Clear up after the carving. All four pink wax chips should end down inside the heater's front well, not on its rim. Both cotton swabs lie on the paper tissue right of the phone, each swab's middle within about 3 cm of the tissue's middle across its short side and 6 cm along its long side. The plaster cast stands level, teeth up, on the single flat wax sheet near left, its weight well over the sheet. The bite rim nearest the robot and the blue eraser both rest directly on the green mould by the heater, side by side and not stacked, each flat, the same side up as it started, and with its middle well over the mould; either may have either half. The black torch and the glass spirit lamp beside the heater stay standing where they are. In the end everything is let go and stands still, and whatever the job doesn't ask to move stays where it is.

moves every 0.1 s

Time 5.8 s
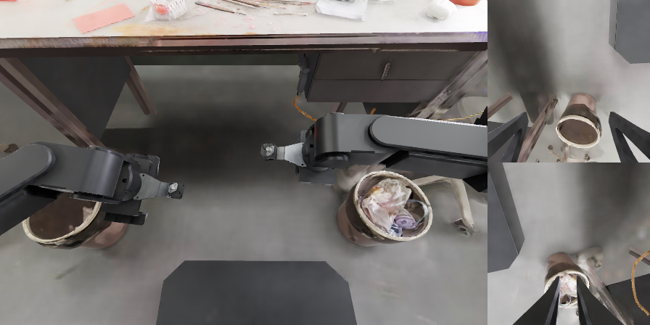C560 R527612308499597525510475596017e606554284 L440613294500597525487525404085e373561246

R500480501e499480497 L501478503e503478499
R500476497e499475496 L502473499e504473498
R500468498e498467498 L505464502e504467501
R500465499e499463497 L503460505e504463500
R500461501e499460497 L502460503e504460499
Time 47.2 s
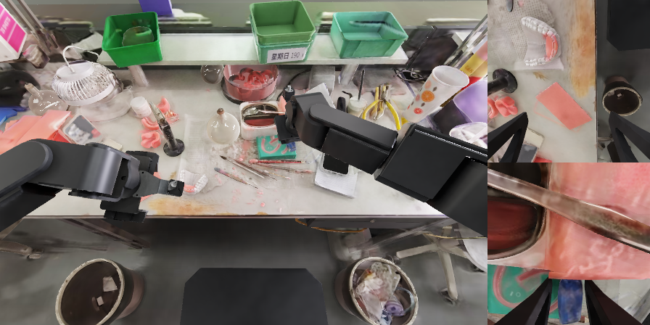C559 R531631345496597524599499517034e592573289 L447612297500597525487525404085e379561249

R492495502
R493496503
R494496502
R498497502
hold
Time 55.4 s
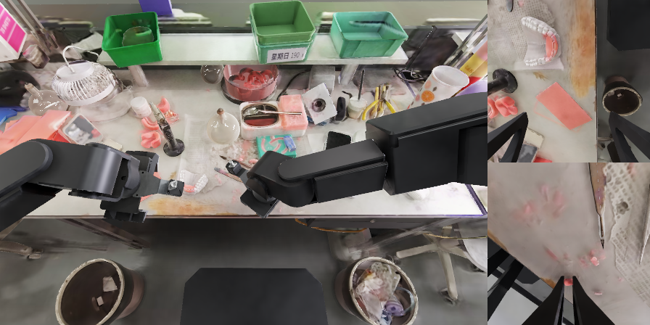C559 R511635296500600499563500578008e580558303 L447612297500597525487525404085e379561249

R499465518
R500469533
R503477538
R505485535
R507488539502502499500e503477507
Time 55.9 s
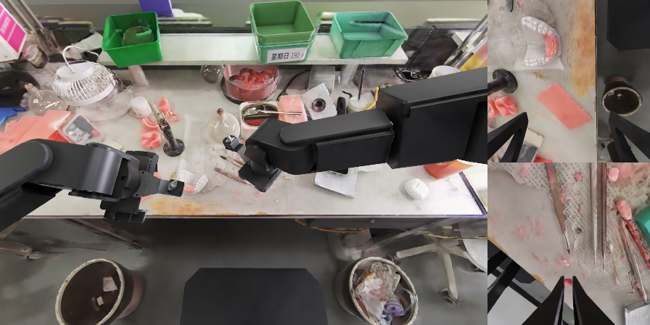C559 R510626308499600499561502579008e581550306 L447612297500597525487525404085e379561249

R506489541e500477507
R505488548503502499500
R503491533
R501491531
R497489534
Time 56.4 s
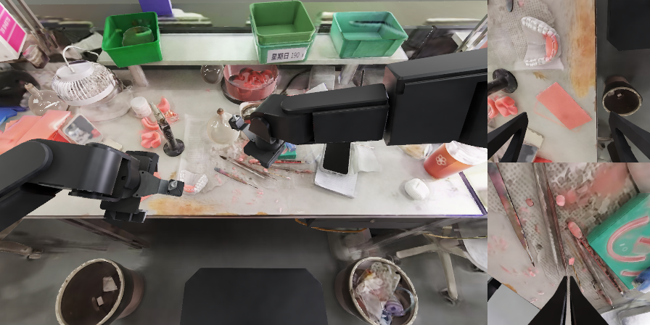C559 R513625323501600499561500579003e581545308 L447612297500597525487525404085e379561249

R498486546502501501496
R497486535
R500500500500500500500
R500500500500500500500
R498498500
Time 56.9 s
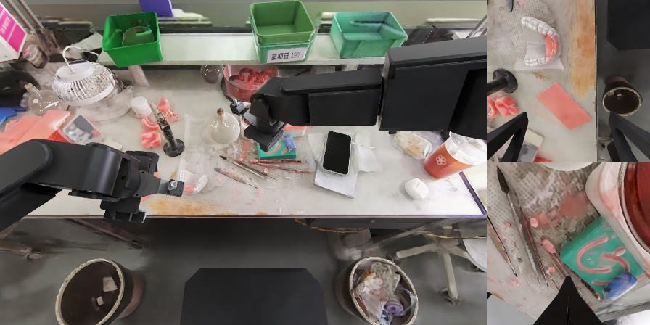C559 R513624332501600500563499578000e579542309 L447612297500597525487525404085e379561249

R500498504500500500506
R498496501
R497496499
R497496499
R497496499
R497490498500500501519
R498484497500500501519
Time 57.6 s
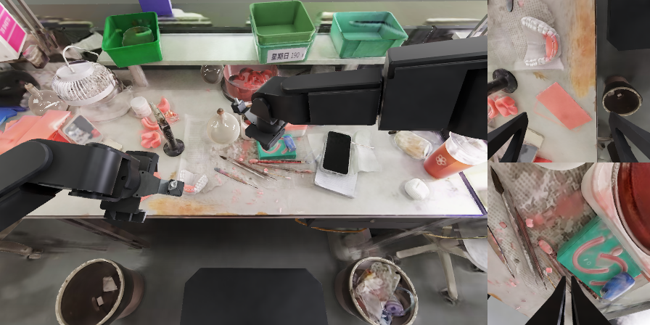C559 R513624332501600500563499578011e580542309 L447612297500597525487525404085e379561249

R504484492500492501512
R510487488501486501500
R522497482502485501500
R528506477501484500500
R521505481500490499500e517493496
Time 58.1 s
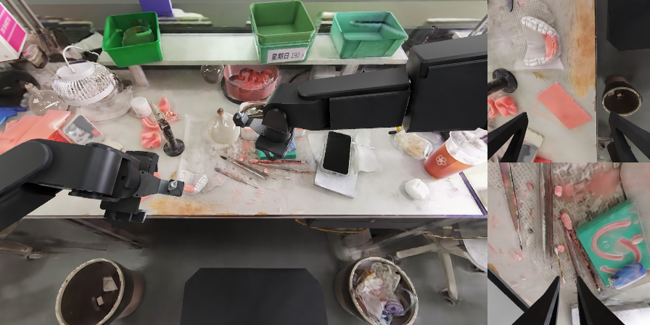C559 R518622323499600499543501590018e587539307 L447612297500597525487525404085e379561249

R515506485501489500500
R512506487501486501500
R515505491501490500500
R513508497501496499500
R508510500
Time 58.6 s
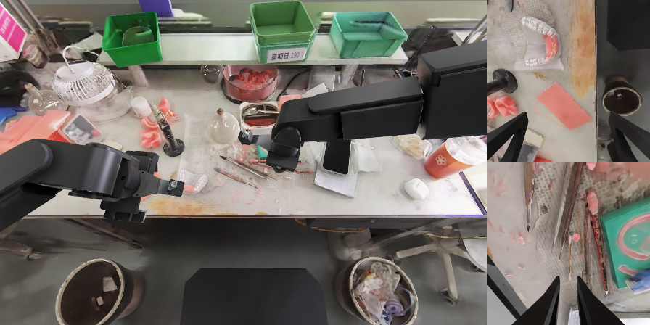C559 R521626318498600500528501596018e589539307 L447612297500597525487525404085e379561249

R506511500
R506509500
R504510498
R503510499
R504511500
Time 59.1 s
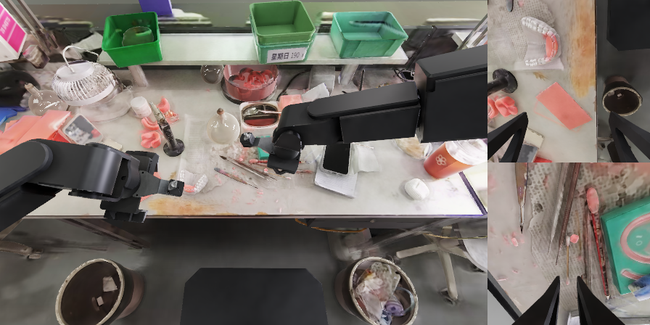C559 R522629318498600500529500596018e589540306 L447612297500597525487525404085e379561249

R504512499
R502511499
R501509498
R500505498
R499503498
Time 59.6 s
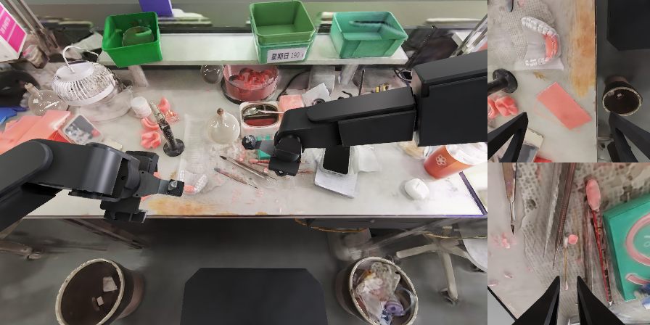C559 R523632318498600500529500596018e589542306 L447612297500597525487525404085e379561249

R499502498
R499502499
R499502498
R499502498
R500502499
hold
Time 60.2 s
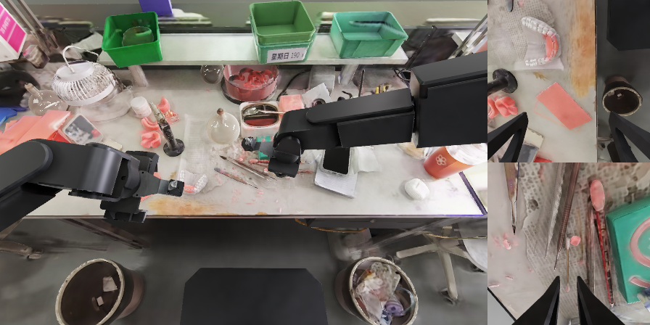C559 R523633318498600500529500596018e589542306 L447612297500597525487525404085e379561249

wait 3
R500502500
R499503500500499500500
R499504499
R500503500
R500503500
R501503501
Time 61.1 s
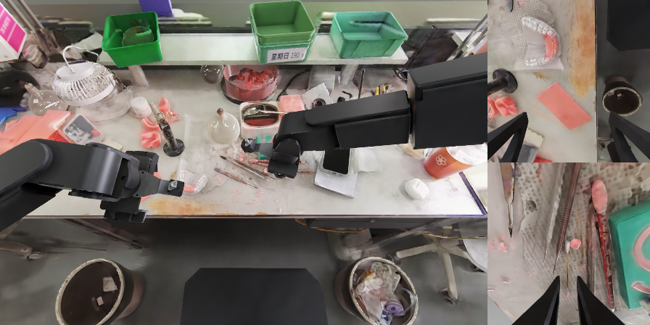C559 R523634318498600500528500596018e588543306 L447612297500597525487525404085e379561249

hold
hold
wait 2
R500501500
R500503500
R500504499
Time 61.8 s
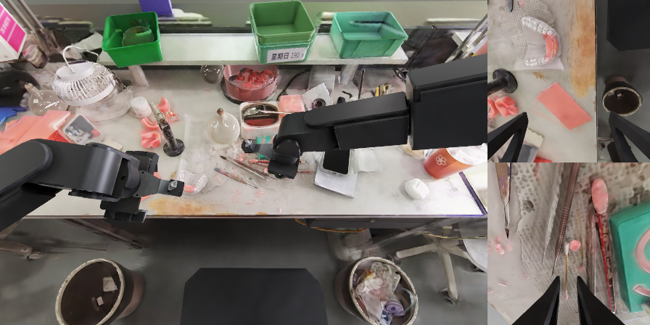C559 R523635318498600500528500596018e588543306 L447612297500597525487525404085e379561249

R500504499
R500502500500500500495
R500501501500500500495
R500500500500500500493
R500500500500500500495
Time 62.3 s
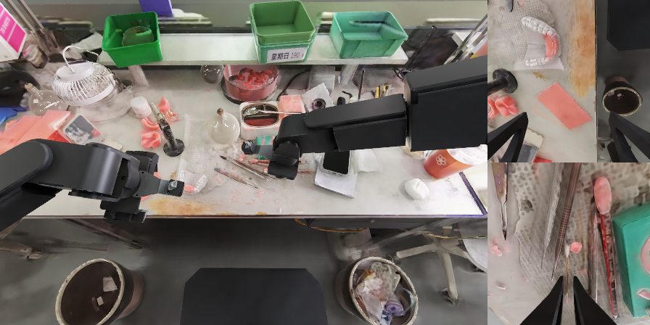C559 R523636318499600500528500596008e587544306 L447612297500597525487525404085e379561249

R500499500500500500495
R500499500500500500495
hold
hold
hold
R500499500500500500506
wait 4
R500491500
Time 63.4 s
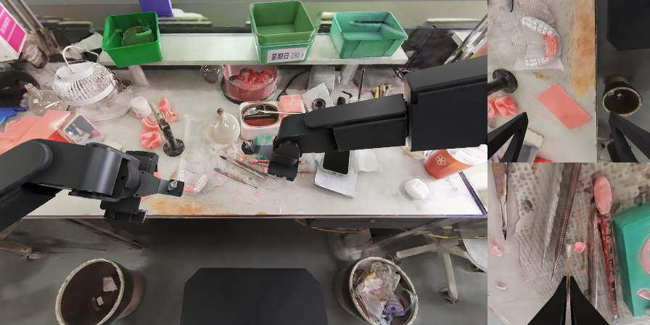C559 R523636318499600500528500596003e587544306 L447612297500597525487525404085e379561249

R501483500
R506475502
R512470508501500501500
R528474514502500503500
R537480515502500505500
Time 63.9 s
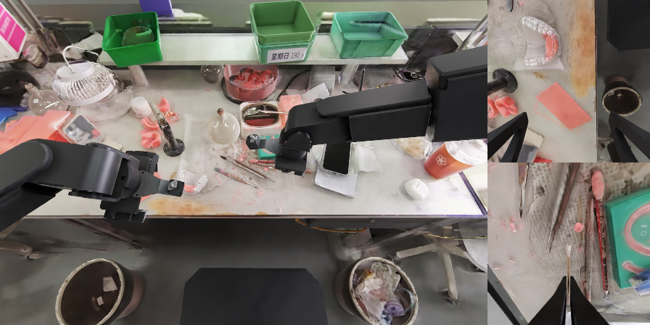C559 R528628318496600499523502597003e593538305 L447612297500597525487525404085e379561249

R529488511502502502500
R528492512502502502500e526493487
R529494512502498504500e527494485
R539496515502501504500
R547499516502503502500
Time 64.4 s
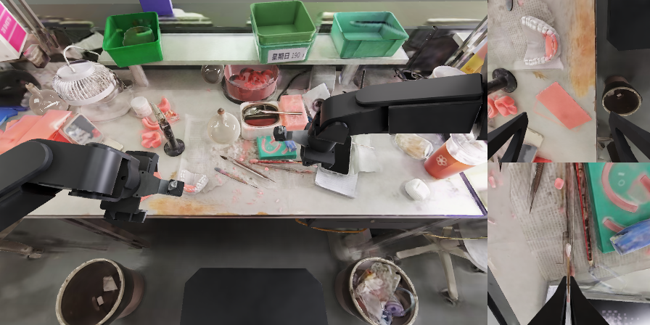C559 R541626321489599500520502598003e606534299 L447612297500597525487525404085e379561249

R544498516502501502500
R544497517503501502500
R546496520503502502500
R547496519502502502500
R548497520503502502500e522494482
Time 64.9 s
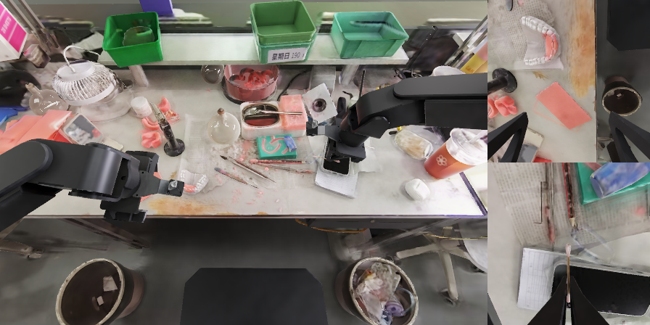C559 R557627325483598500516502599003e615531292 L447612297500597525487525404085e379561249

R548496519503502502500e521495482
R547496519503503503500
R543500513502502502500
R540501512501503501500
R536500512501502501500
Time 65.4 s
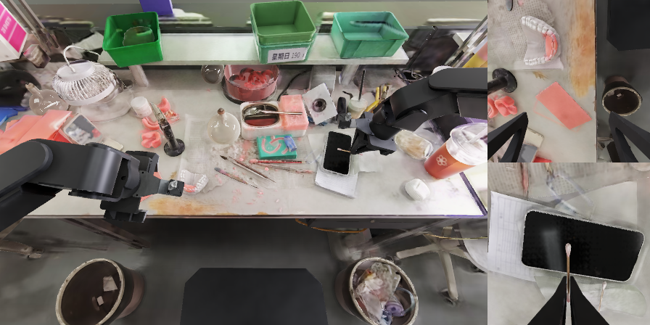C559 R573627331477597502513501599003e621529287 L447612297500597525487525404085e379561249

R532500512
R525498509502503500500
R521500506502502500500
R519502505
R518503505501502501500
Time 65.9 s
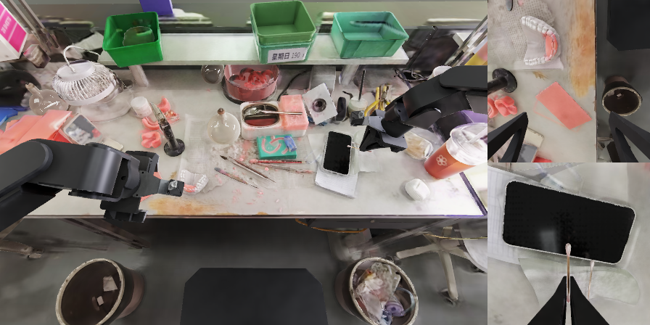C559 R580628334475597503513500599003e622529287 L447612297500597525487525404085e379561249

R516504503
R512506501
R509507500
R506508500
R506508499
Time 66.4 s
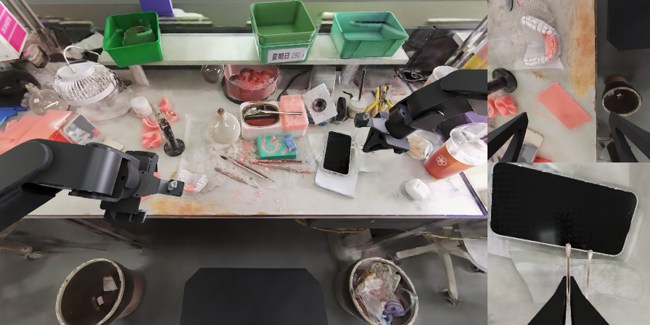C559 R584631334475597504514500599003e622530286 L447612297500597525487525404085e379561249

R504505500500501500514
R502502501500501500509
R501501501500501500505
hold
hold
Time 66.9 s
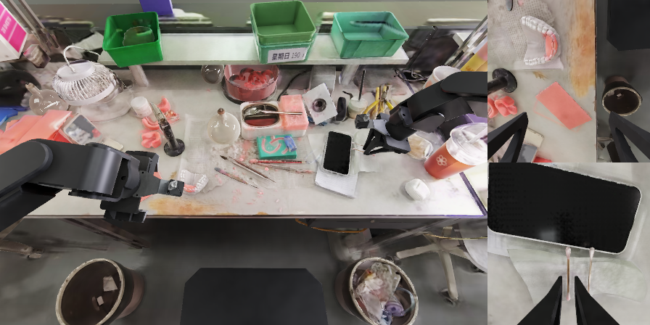C559 R584631334475597504514500599013e622531286 L447612297500597525487525404085e379561249

hold
hold
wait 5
R499493500
R498487500
R489483499501492499506
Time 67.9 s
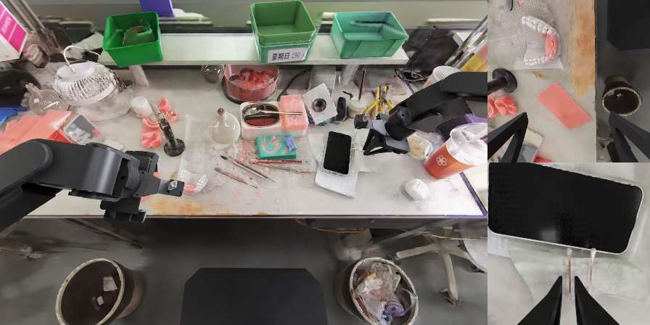C559 R583631333475597502514501599014e621531287 L447612297500597525487525404085e379561249

R480482499503484498506
R472484500504482497500
R459488497503482498500
R467491497502486499500
R470492496501485499500
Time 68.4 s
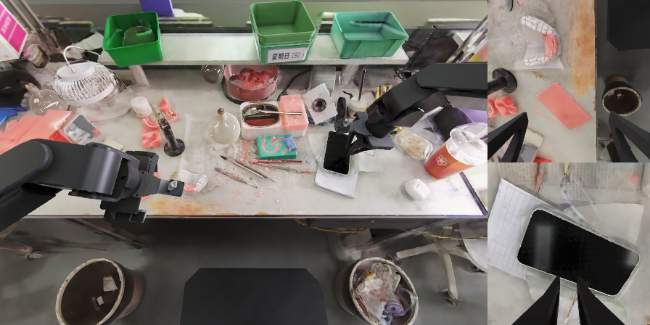C559 R570627332478597500491497600018e618529290 L447612297500597525487525404085e379561249

R472494497502482496500
R462493497503479497500e481501515
R456492495503477498500e479502516
R458493495503479498500
R461496492502479497500
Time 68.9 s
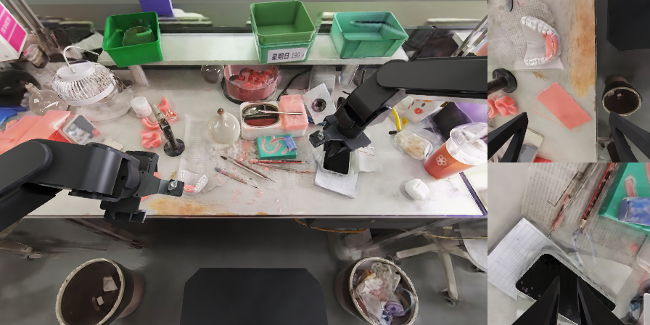C559 R553626329485599498456495590018e607531298 L447612297500597525487525404085e379561249

R460496493502478497500
R463495494503479497500
R463493496503479496500
R463492496503479496500
R462493497503478497500e466498515
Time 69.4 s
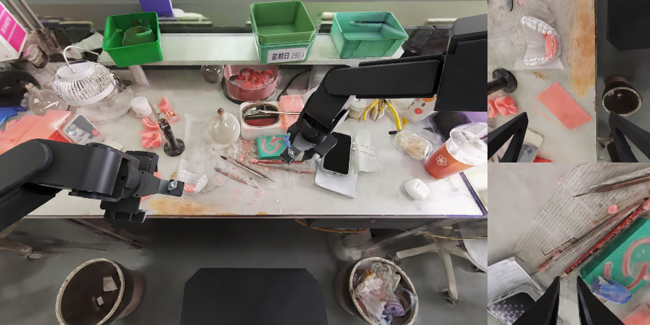C559 R535627326492600496427497568018e591531307 L447612297500597525487525404085e379561249

R464493496503478497500e466498513
R463494496503482497500
R463495495503483497500
R475495499502488498500
R484498502503487497500
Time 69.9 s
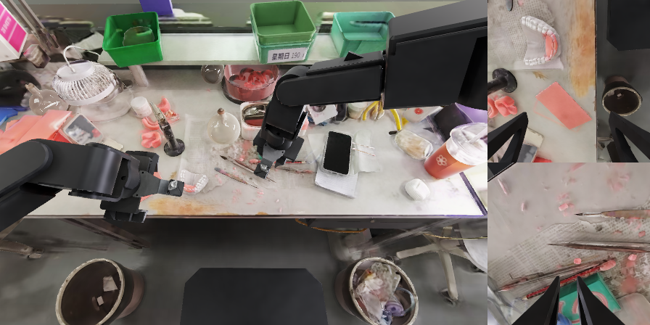C559 R517627322496600497410497544018e575532312 L447612297500597525487525404085e379561249

R489501505504486496500
R488499502502489497500
R493502504502494498500
R503506508503499498500
R506508508502501498500
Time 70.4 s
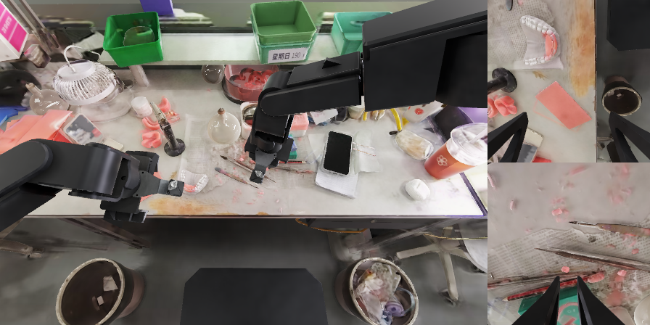C559 R513629322499600499406499533018e568532313 L447612297500597525487525404085e379561249

R504508504
R503509501
R503510499
R503509500
R503509500
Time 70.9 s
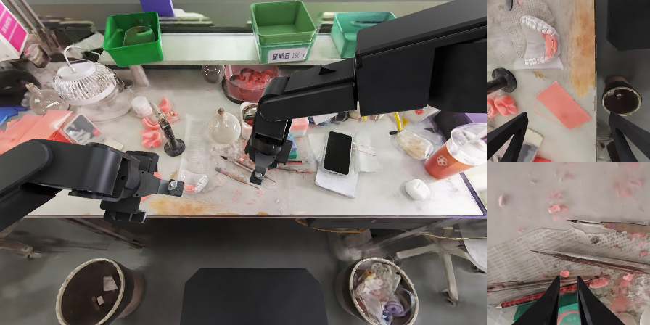C559 R513632323499600499406499534018e567534313 L447612297500597525487525404085e379561249

R503507501e502508498
R504504501e503506499
R502501499
R503498502
R503498502
R503498502
R503498502
R502498502
R501499501
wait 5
R503500502
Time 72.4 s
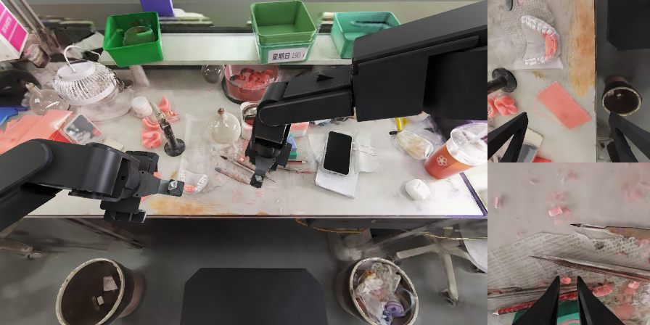C559 R514635322500600499406500533018e567537313 L447612297500597525487525404085e379561249

R505501503
R506502504
R505503504
R503503503
R503504502
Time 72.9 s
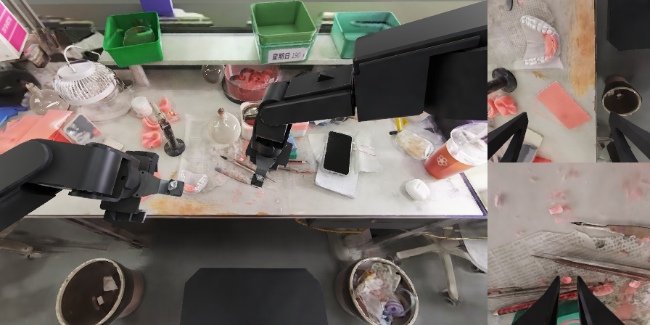C559 R514635323499600499406500533018e567537313 L447612297500597525487525404085e379561249

R503504502
R503503502
R503502501
R502502501
R503502501
R502502501
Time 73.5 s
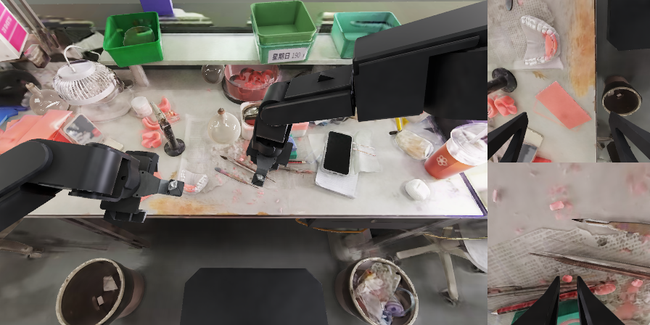C559 R515635323500600500406500533018e567537313 L447612297500597525487525404085e379561249

hold
hold
R500502500
R500504500
R500504499
R499505497
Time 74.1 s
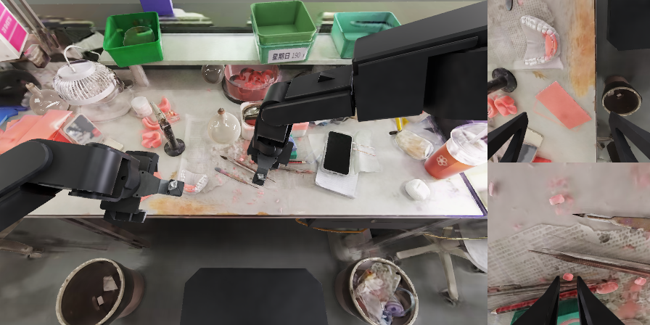C559 R515636324500600500406500533018e567537313 L447612297500597525487525404085e379561249

R499505497500500500495
R499504496500500500495
R499504495499500500493
R499504494499499500495
R500504494499499500495
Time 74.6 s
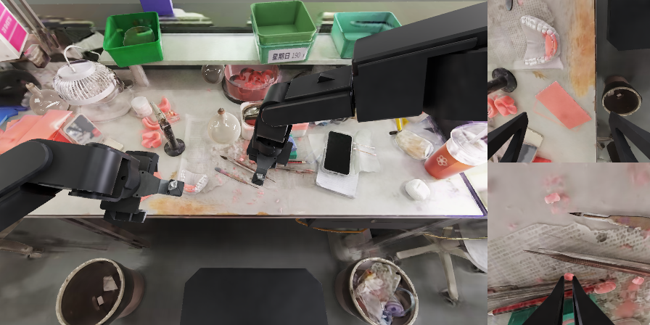C559 R514636325499600501406498534008e567537312 L447612297500597525487525404085e379561249

R500503495499499500495
R500503495499500500495
R501503496499500500495
R500503495498500500506
R500503495
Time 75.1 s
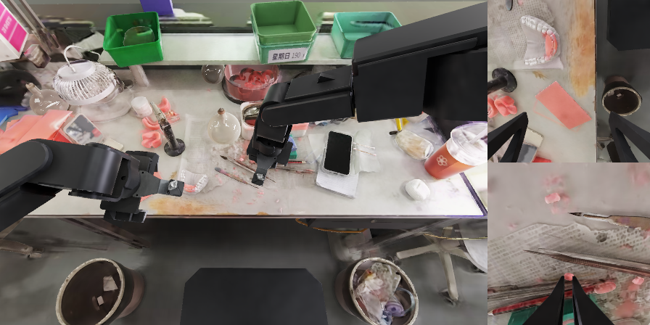C559 R514636325499600501406498533008e567537312 L447612297500597525487525404085e379561249

R500503495
R500503495
R500503495
R500503495
R500503495
R500503495
R500494496
R500484496
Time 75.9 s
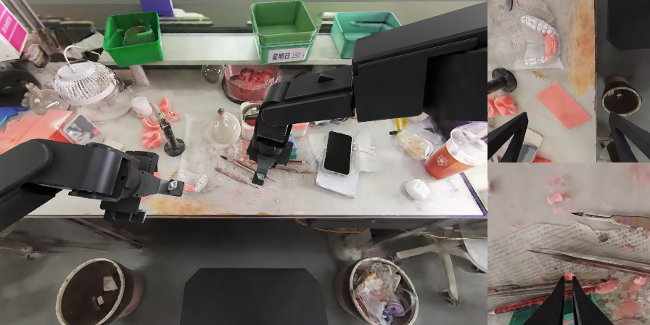C559 R515636324500600500406500534005e567537313 L447612297500597525487525404085e379561249

R499474501
R498467509501499501496
R496467518503505502500
R495475516502509502500
R497485513501515502500
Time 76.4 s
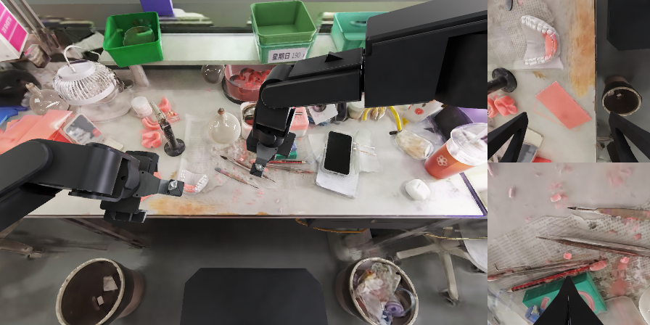C559 R515627325500600499408501540000e569533313 L447612297500597525487525404085e379561249

R499487514501520501500
R500490514501521501506
R500493513500521501500
R499493514500521501500
R500493516501521501500
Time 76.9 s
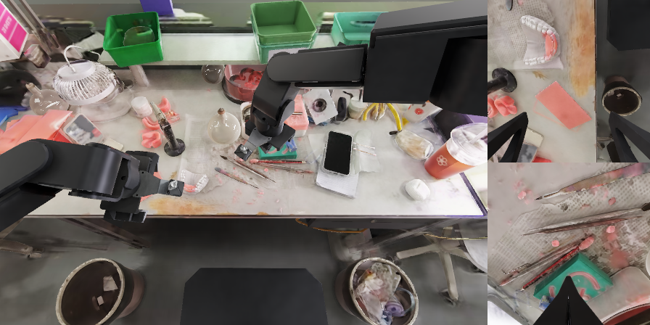C559 R514623330501600500428501570000e572534312 L447612297500597525487525404085e379561249

R501494516501521501500
R501495515500521501500
R500495516500520501500
R500495516500520501500
R500495516500521501500e505507498
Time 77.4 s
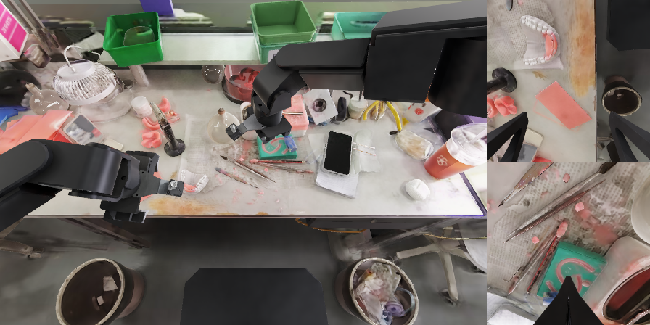C559 R514622337501600500457500590000e572535312 L447612297500597525487525404085e379561249

R500496515501521501500e506509497
R498497513500521502500
R499496514500520501500
R498494516500520501500
R498495514500520502500
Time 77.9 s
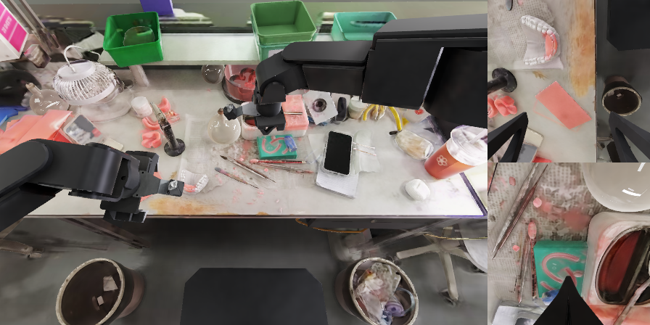C559 R514621343501600501489500599000e574538311 L447612297500597525487525404085e379561249

R496495515500520502500
R496495515499519502500
R495495518500520501500
R493495517500520501500
R488496512500519502500
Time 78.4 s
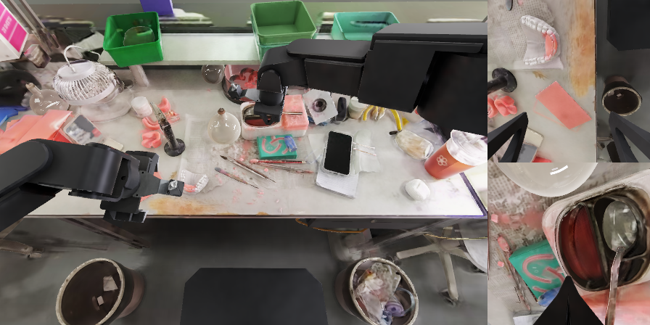C559 R516621352502600501530498596000e574541311 L447612297500597525487525404085e379561249

R487496510500519502500
R489497508499518502500
R490498508500518502500
R489499506500516503500
R489500504499513503500
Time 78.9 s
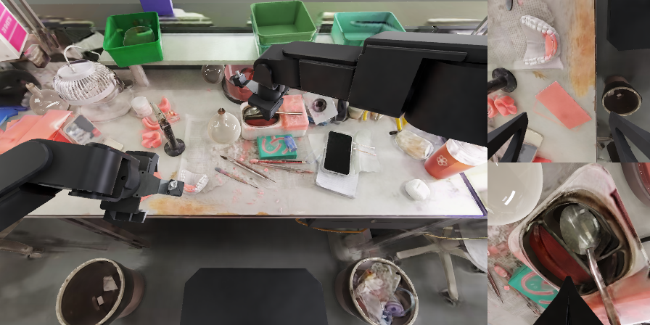C559 R515622356502600501559498581000e571544310 L447612297500597525487525404085e379561249

R489502502499507502500e489497502
R489502500e489495503
R493502502
R493499505
R493497503
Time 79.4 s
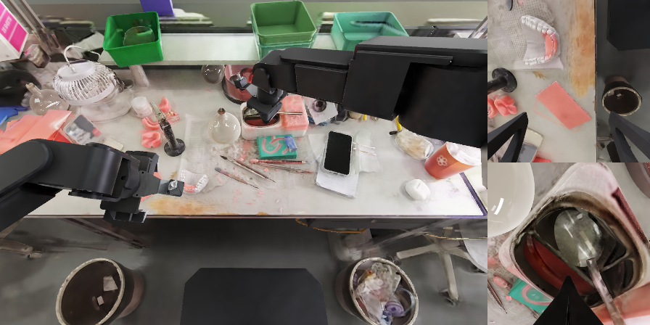C559 R515626357501600500563500578000e569545310 L447612297500597525487525404085e379561249

R492495502501499501519
R491494501501499501519
R491494501501499501513
R491494501
R491494501
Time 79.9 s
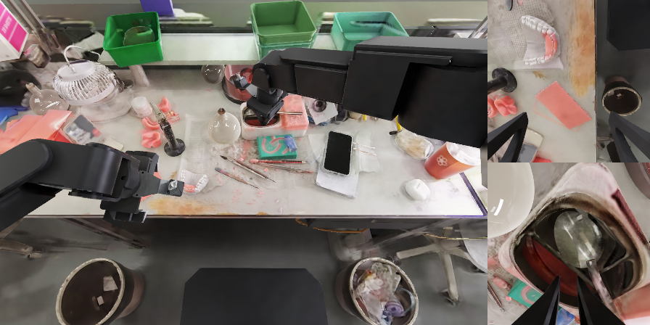C559 R514626357501600500563500578018e569545310 L447612297500597525487525404085e379561249

R492495501
R495496501
R498496502
R499496502
R500496502
R500497501
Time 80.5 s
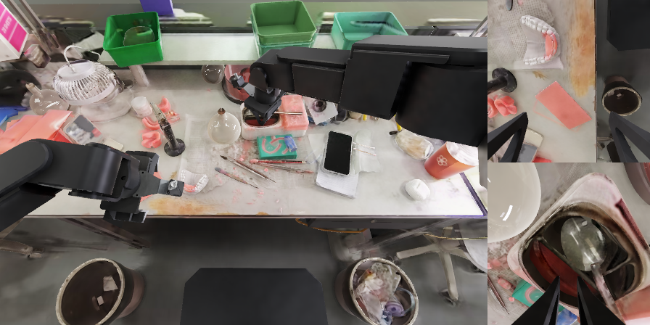C559 R513625357500600501562499578018e568544311 L447612297500597525487525404085e379561249

hold
hold
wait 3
R501492501
R501484501
R500482498
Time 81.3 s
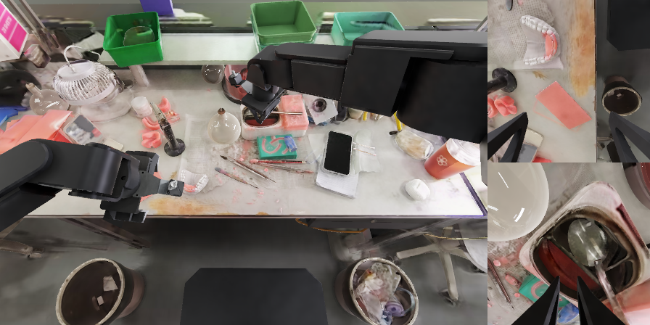C559 R511621356500600501561499579018e569543311 L447612297500597525487525404085e379561249

R503485495
R506493483
R505497475e519495498
R502501465e519497497
R502504462
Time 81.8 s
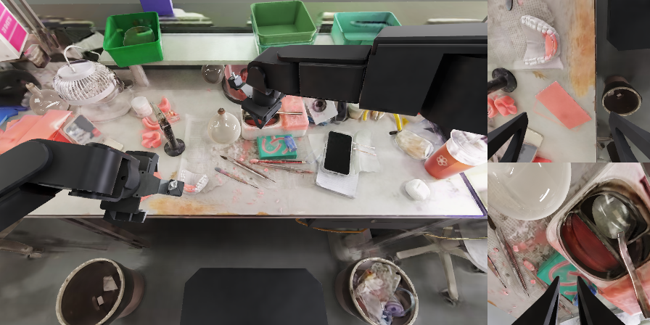C559 R511618346500600501563499577018e575541310 L447612297500597525487525404085e379561249

R501505466
R502508465
R504512461
R504515454
R504512469e506503498
